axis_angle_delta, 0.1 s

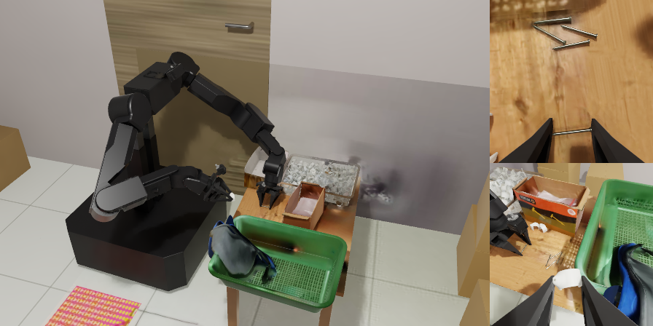R 399 -217 176, 80 29 -53, 34 -94 0, 28. L 487 -35 14, -4 -43 -90, -99 10 0, 39. Camera 911 -1466 1249, -28 78 -56, 94 34 0

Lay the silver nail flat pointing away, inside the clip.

right position: 0.0 0.0 0.0; rotation: 0.14 0.06 0.99 0.1; gripper: 2.2
left position: 0.0 0.0 0.0; gripper: 3.7
